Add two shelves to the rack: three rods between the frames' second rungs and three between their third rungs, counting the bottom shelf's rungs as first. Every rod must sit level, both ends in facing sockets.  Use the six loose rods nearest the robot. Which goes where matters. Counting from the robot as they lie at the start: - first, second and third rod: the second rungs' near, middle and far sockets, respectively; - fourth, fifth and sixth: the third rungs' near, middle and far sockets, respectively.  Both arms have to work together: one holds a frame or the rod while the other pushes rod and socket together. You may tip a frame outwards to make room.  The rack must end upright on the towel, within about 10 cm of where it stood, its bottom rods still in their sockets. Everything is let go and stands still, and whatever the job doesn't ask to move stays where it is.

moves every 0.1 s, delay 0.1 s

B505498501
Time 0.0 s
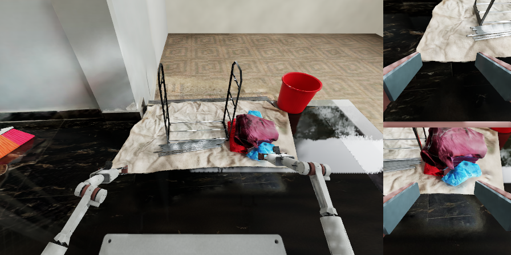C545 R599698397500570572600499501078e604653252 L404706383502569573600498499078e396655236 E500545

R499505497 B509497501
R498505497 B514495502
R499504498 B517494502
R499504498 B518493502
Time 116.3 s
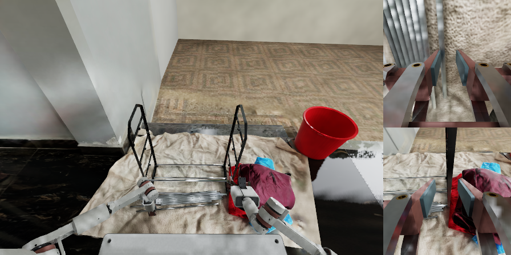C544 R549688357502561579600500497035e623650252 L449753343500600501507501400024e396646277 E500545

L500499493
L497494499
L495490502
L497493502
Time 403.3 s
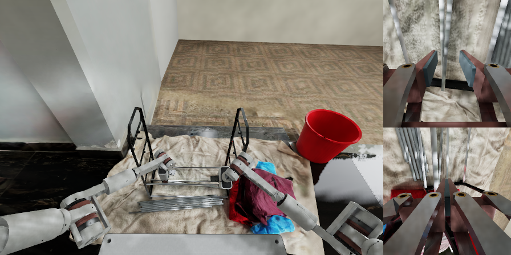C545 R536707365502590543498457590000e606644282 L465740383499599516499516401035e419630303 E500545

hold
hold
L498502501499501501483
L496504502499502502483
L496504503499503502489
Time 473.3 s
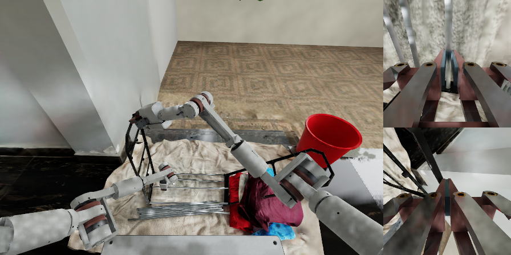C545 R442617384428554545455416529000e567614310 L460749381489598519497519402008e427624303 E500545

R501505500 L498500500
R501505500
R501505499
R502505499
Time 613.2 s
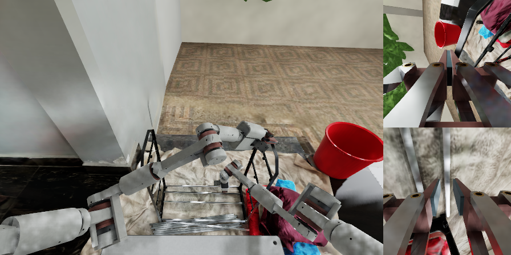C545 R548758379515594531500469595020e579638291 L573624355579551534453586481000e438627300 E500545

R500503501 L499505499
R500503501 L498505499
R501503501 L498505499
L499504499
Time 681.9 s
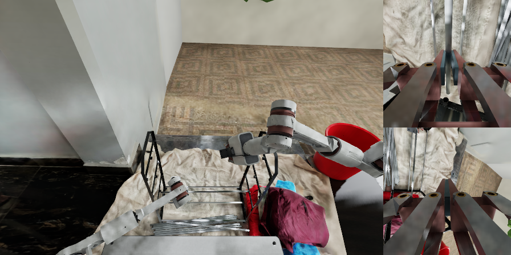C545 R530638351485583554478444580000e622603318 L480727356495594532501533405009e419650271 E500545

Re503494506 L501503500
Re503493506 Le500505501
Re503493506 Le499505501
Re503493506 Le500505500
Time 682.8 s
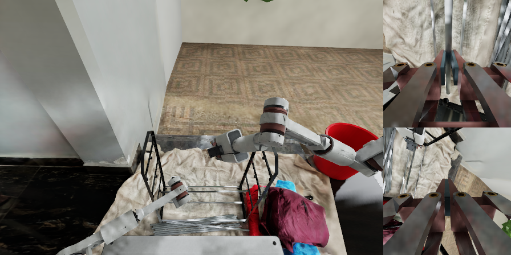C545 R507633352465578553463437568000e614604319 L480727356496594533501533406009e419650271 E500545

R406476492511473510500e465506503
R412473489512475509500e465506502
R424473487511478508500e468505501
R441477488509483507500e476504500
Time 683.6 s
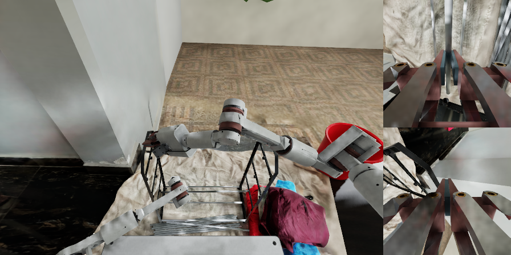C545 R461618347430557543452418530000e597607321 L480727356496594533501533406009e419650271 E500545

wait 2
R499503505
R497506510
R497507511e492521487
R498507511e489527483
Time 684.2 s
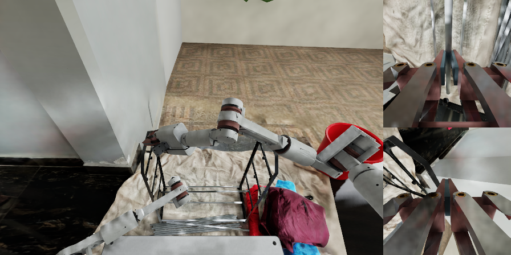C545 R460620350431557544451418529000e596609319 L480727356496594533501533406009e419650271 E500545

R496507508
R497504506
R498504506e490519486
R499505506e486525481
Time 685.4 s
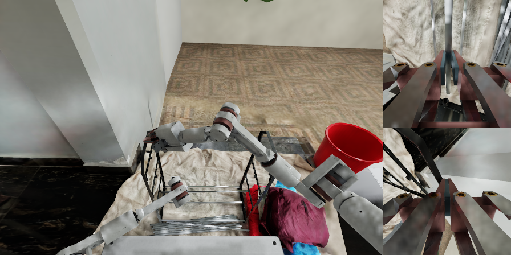C545 R458625356430557544452418531000e587626306 L480727356496594533501533406009e419650271 E500545

R501504499e491514485
R500505498
R500505499
R500504499
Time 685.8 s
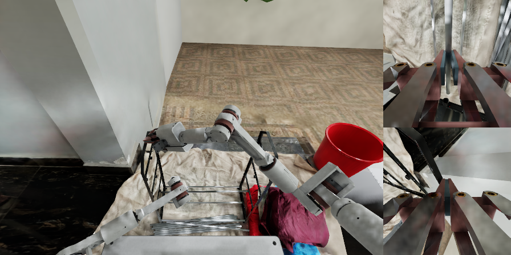C545 R458625357430556544453417530000e585629303 L480727356496594533501533406009e419650271 E500545

R501504499
R502505499e496508491
R502506499e496509490
R501506498
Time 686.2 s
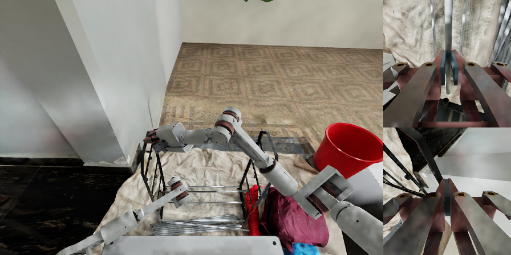C545 R458625357429555544453417529000e585631302 L480727356496594533501533406009e419650271 E500545

R501507498
R501506498
R501505498
R501505499
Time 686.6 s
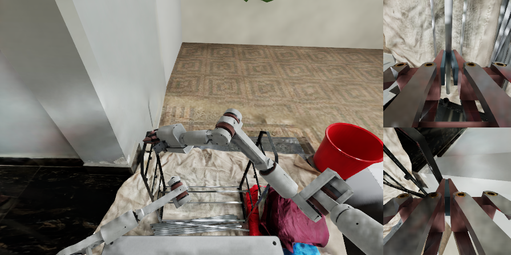C545 R458625357429554545454416529000e585632301 L480727356496594533501533406009e419650271 E500545

R501504499
R502504499
R501504499
R501504499
R501505499
R501505499
R501504499
R501504499
R501504499
R501504499
R501505499
R501504499 L500499500
R501504499 L500498500
R501505499 L500497500500500501500
R501505499 L500497499
R501504499 L500497500500500501500
R501504499 L500497500
R501504499 L501497500500500501500
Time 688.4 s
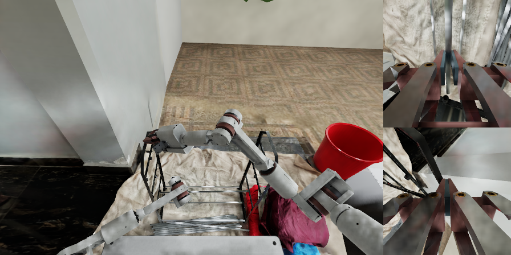C545 R458625357429554545454416529000e585632301 L480726355494594532501532405009e419650271 E500545

R501504499 L500497500
R501504499 L500497500
R501504499 L500497500500500501500
R501505499 L501498500
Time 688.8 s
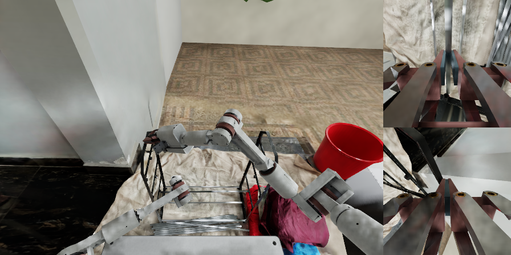C545 R458625357429554545454416529000e585632301 L480725355493595532501532405009e420650271 E500545

R501505499
R501504499
R501504499
R501504499
R501505499
R501505499
R501504499
R501504499
R501505499
R501505499
R501504499
R501504500
R501504499
R501505499
R501505499 L501500500
R501504499 L501501500
R501504499 L501501500
R501504499 L501501500
R501505499 L502501500
R501505499
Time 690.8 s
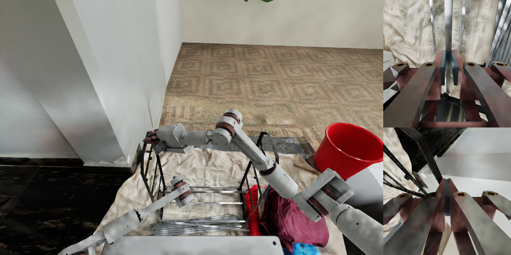C545 R458625357429554545454416529000e585632301 L480725355492595532500532405009e421650272 E500545

R501504499
R501504499
R501504499
R501505499
R501505499
R501504499
R501504499
R501505499
R501505499
R501504499
R501504499
R501504499
R501504499
R501505499 L500499500
R501505499
R501504499 L500499500
R501504499 L500498500
R501505499 L500498500500500501500
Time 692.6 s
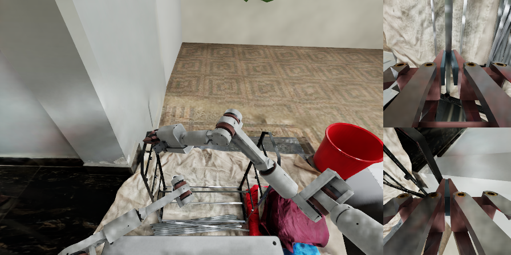C545 R458625357429554545454416529000e585632301 L481724355492594532500532405009e421649272 E500545

R501504499 L500498500
R501504499 L500498500
R501504499 L500498501
R501504499
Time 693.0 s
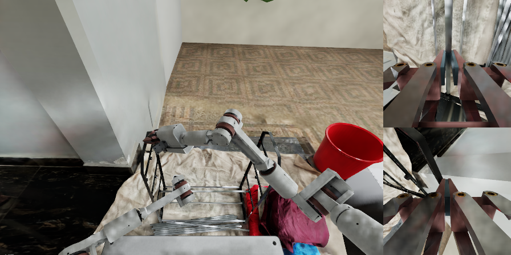C545 R458625357429554545454416529000e585632301 L481724355492594532500532405009e421649272 E500545

R501504499
R501505499
R501505499
R501504499
R501504499
R501505499
R501505499
R501504499
R501504499
R501504499
R501505499
R501504499
R501504499
R501504499 L500500500
R501505499 L499500499500500501500
R501505499
R501504499
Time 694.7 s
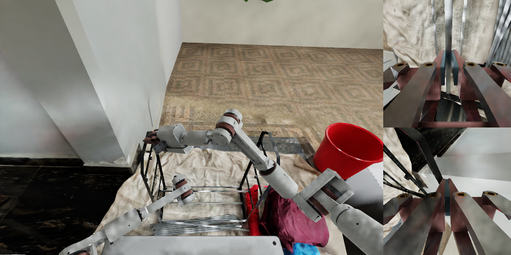C545 R458625357429554545454416529000e585632301 L481723355491594532500532405009e421649272 E500545

R501504499 L500499500
R501504499
R501504499 L499500500
R501504499
R501505499
R501505499
R501504499 L499500500
R501504499
R501504499
R501504499
R501505499
R501504499
R501504499
R501505499
R501505499
R501504499
R501504499
R501504499
R501504499
R501505499
R501504499 L499501500
R501504499
R501505499 L499500500
R501504499
R501504499 L499501500
R501505499 L499501500
R501504499 L498500500
R501504499
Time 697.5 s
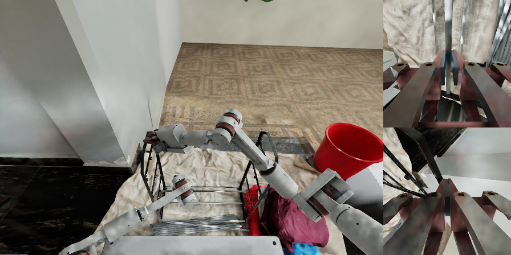C545 R458625357429554545454416529000e585632301 L480723356491594532499532405009e421649272 E500545

R501505499
R501504499
R501504499
R501504499
R501504499
R501504499
R501505499
R501505499
R501504499
R501504499
R501504499
R501504499
R501505499
R501505499
R501504499 L500501500
R501504499
R501504499
R501504499
R501504499 L500502500
R501505499 L500501500
R501505499
R501504499
R501504499
R501504499
R501504499
R501504499
R501505499
R501504499
R501504499
R501504499
R501504499
R501505499
R501505499 L500501499
R501504499
R501504499
R501504499
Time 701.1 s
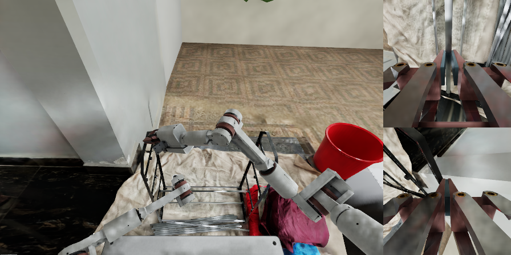C545 R458625357429554545454416529000e585632301 L480723355491594533500533405009e421649272 E500545

R501504499
R501505499
R501505499
R501504499
R501504499
R501505499
R501504499
R501504499
R501504499
R501505499
R501505499
R501504499
R501504499
R501504499
R501504499
R501504499 L499501500
R501505499
R501505499
R501504499
R501504499 L499500500
R501504499 L499500500
R501504499 L499501500
R501505499 L498500500
R501504499 L499500500
R501504499
R501505499
R501505499
R501504500
R501504499
R501504499
R501504499
R501505499
R501505499
R501504499
R501504499
R501504499
R501504499
R501505499
R501505499 L499500500
R501504499
R501504499
R501504499
R501504499
R501505499
R501504499
R501504499
R501504499
R501504499
R501504499
R501505499
R501504499
R501504499
R501505499
R501504499 L500500500500500499514
R501504499 L500500500500500499512
R501505499 L499501500500499500509
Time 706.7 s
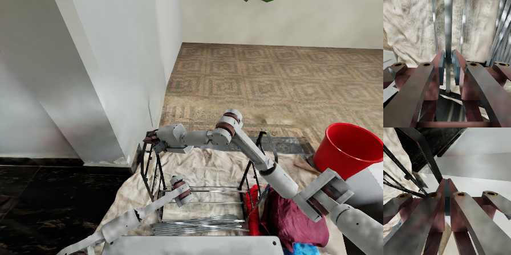C545 R458625357429554545454416529000e585632301 L479723355491594533500533405019e420650272 E500545

R501504499
R501504499
R501504499
R501504499
R501505499
R501505499 L500499499
R501504499 L501498499
R501504499 L501494498
R501504499 L501489497
R501504499 L501487496500500500509
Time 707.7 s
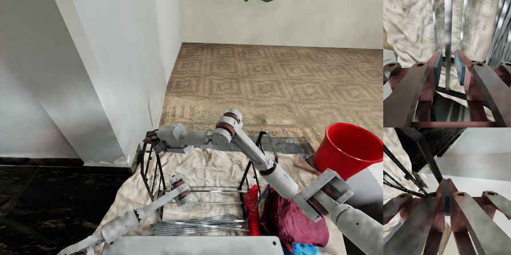C545 R458625357429554545454416529000e585632301 L479721355491594532501532405020e420650271 E500545

R501505499 L501487495500500500509
R501504499 L502488496501501500506
R501504499 L502489496
R501505499 L502488495
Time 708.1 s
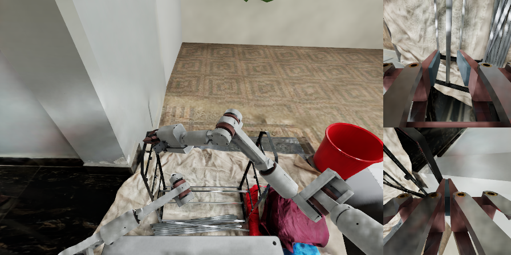C545 R458625357429554545454416529000e585632301 L480715353491594533501533406028e420650271 E500545

R501504499 L501487496
R501504499 L501487496
R501504499 L501492497
R501505499 L501497499
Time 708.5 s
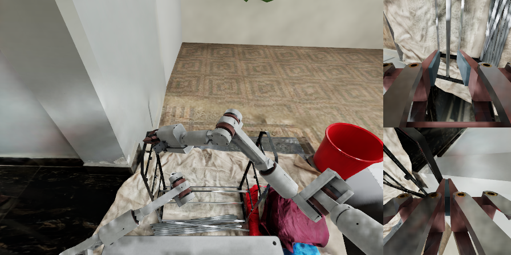C545 R458625357429554545454416529000e585632301 L480711351491594533501533406028e420650270 E500545

R501505499
R501504499
R501504499
R501504499
R501505499
R501505499
R501504499
R501504499
R501504499
R501504499
R501504499
R501505499
R500502500
R498498501
R498495501
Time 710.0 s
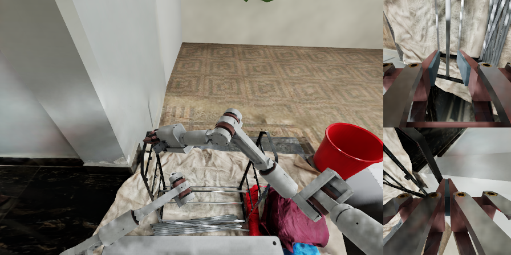C545 R458625357429555544453417529000e584631301 L480711351491594533500533406028e420650270 E500545

R498493501
R499490500
R500487500e492498500
R501486500e491499500
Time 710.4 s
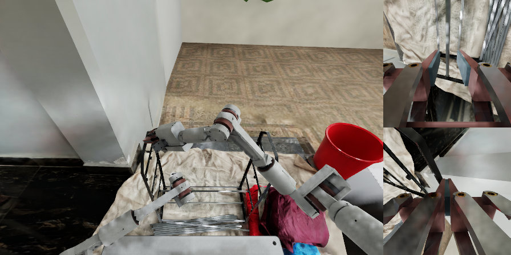C545 R459623357431557544451418531000e583630302 L480711351491594533500533406028e420650270 E500545

R500489499
R505492498501500500530
R509493497500500500530
R511493496500500500524
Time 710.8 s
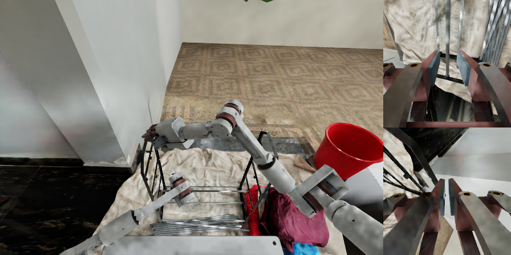C545 R460620356431557543451418531024e581629303 L480711351491594533500533406028e420650270 E500545

R511492496500500500507
R510493497e499505495
R505496499e497505494
hold
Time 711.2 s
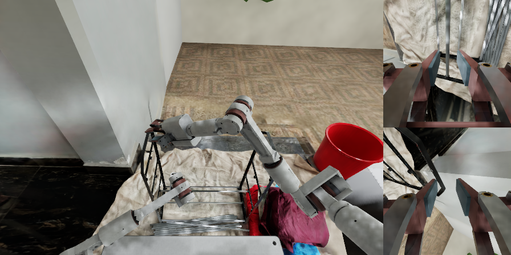C545 R464617355431557544452418531030e582629302 L480711351491594533500533406028e420650270 E500545

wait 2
B496499500
B492497500
B487496500
B484494500
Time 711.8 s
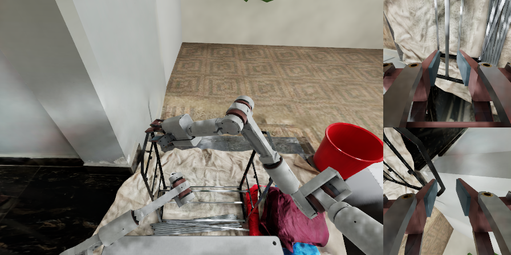C545 R464617354431557544452418531030e582630301 L480711350491594533500533406028e420650269 E500545

B482493500
B482493500
B482493500
B482493500
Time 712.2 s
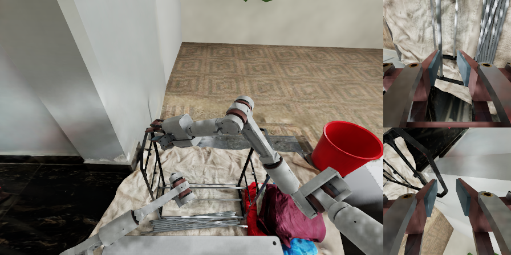C545 R463614357431557544452418531030e581627304 L479708353491594533500533406028e419647272 E500545

B482492500
B482492500
B482492501
B482492500
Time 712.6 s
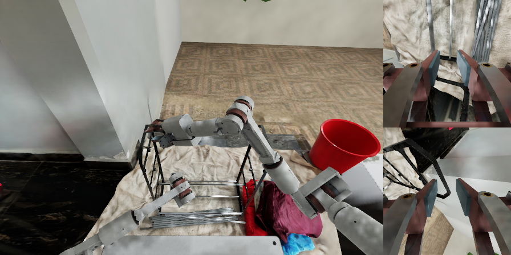C545 R470613353431557544452418531030e587627300 L485707349491594533500533406028e425647269 E500545

B482493500
B482493500
B482493500
B482492501
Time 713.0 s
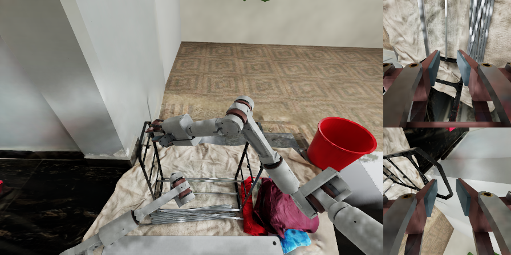C546 R464617356431557544452418531030e582630302 L479711352491594533500533406028e419650272 E500545

B482492500
B482492500
B482492500
B482493500
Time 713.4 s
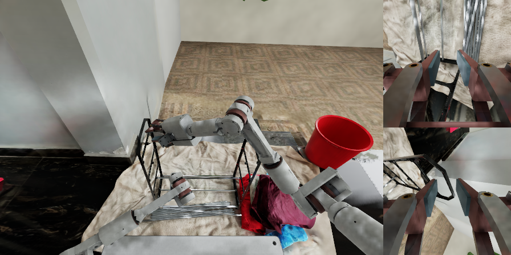C545 R464617353431557544452418531030e582630300 L479711349491594533500533406028e420650268 E500545

B482493500
B482493500
B482492500
B486494500
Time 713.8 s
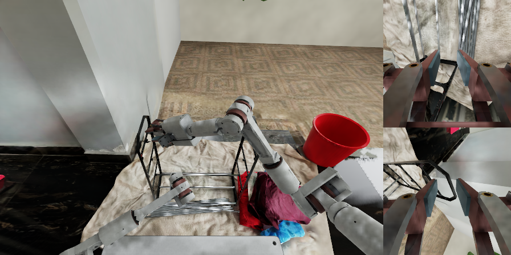C545 R464614354430557543451418530030e582627302 L479708350491594533501533406028e420648269 E500545

B491496500
B495497500
hold
hold
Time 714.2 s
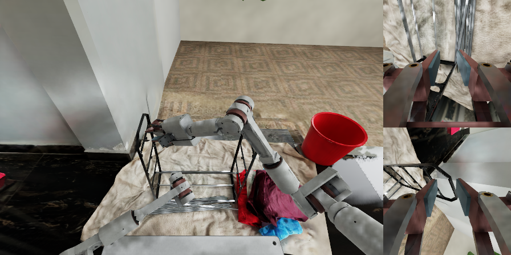C545 R465620359431557544452418531030e583633305 L480714355491594533500533406028e420654274 E500545

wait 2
R503510503498502500500e503502498
R510534511493507499500e508507494
R522567519486514497500e515513488
R537598523481520495500e522518482
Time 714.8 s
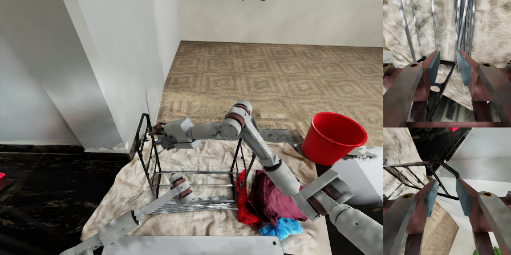C545 R469634363436563545455423545030e586637302 L480714355491594533500533406028e420654274 E500545

R552622520478525493500e528521476
R568640511477529491500e531522472
R583648499478530489500e534522468
R594647485480530488500e534519466
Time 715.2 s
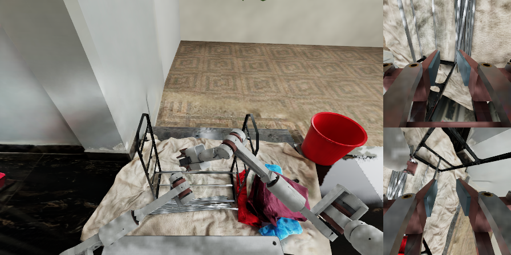C545 R496690369463583542476448582030e597644292 L480714355491594533500533406028e420654274 E500545

R557583486489517492500e520511480
R560575479491515492500e519509480
R583596471489522490500e525510473
R593599459489521488500e526510471
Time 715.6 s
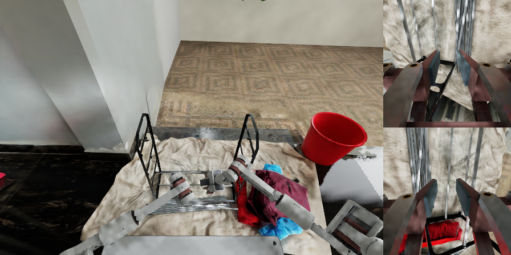C545 R528732359488594533498466594030e607649282 L480714355491594533500533406028e420654274 E500545

R571569465493516490500e520507478
R544540478496509494500e511503488
R516515491499503498500e505501495
R503503498
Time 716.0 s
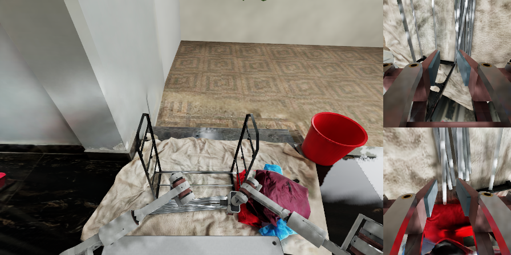C545 R548751349501596528510472596030e613652275 L480714355491594533500533406028e420654274 E500545

hold
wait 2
R499505501500500500493
R498510502500499500493
R497511501500499500494e487506491
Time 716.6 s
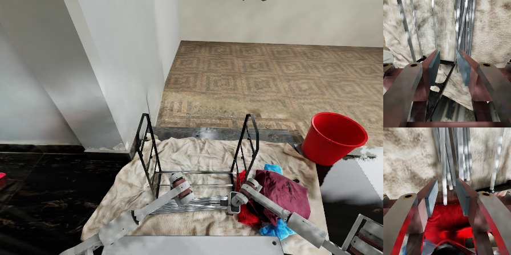C545 R547753350501596528510472595024e612652274 L480714355491594533500533406028e420654274 E500545

R497509501e485507489
R497508499
R498507501
R499507501
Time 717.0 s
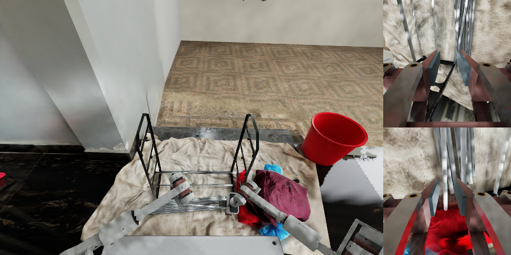C545 R546756351501596528510472595023e608654272 L480714355491594533500533406028e420654274 E500545

R499507501e490503495
R499507501e489504494
R498507499
R499505500
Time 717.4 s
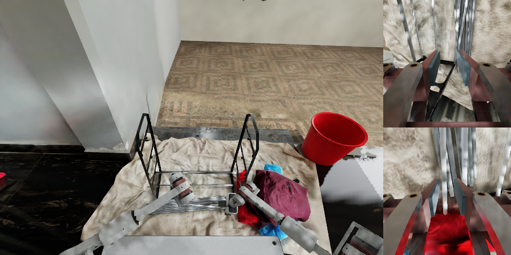C545 R546759351501596529509471595023e606654271 L480714355491594533500533406028e420654274 E500545

R499503501
R499503501
R500503501
R501504501
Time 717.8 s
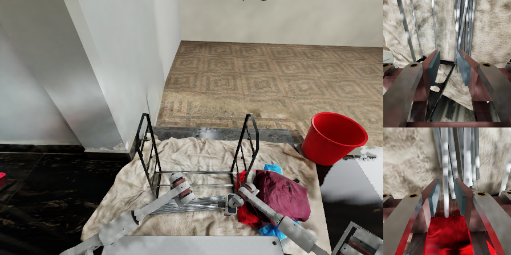C545 R546760351501596528510472595023e605654271 L480714355491594533500533406028e420654274 E500545

R500504501
R500504501
R500503501
R500503501
